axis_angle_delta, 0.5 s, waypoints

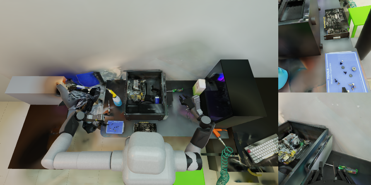R 449 -282 284, 86 40 -32, 41 -91 -4, 23. L 300 331 102, 8 -65 -76, -99 2 -12, 70. Camera 33 35 1282, 41 2 -91, 1 -100 -2

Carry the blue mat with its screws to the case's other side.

right position: -2.3 6.7 -1.0; rotation: -0.04 0.24 0.97 14.4; gripper: 2.2
left position: 0.0 0.0 0.0; rotation: 0.97 0.26 0.04 0.1
